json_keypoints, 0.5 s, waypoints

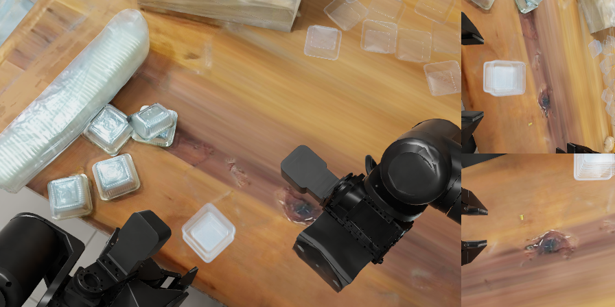R 342 -213 116, 0 0 -100, 74 -68 0, 29. L 316 40 136, 49 -45 -75, -67 -74 0, 79. Camera 135 -57 1094, 33 2 -94, 5 -100 0
{"right": {"points": [342.7, -212.7, 235.9, 324.4, -195.9, 115.9, 360.6, -229.3, 115.8]}, "left": {"points": [256.5, 93.8, 225.2, 282.2, 3.3, 135.7, 348.8, 76.8, 135.5]}}

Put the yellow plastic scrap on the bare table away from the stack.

{"right": {"points": [342.5, -212.8, 235.8, 324.2, -195.8, 115.9, 360.9, -229.7, 115.8]}, "left": {"points": [248.9, 103.4, 239.4, 275.5, 12.4, 150.4, 342.6, 86.8, 150.8]}}
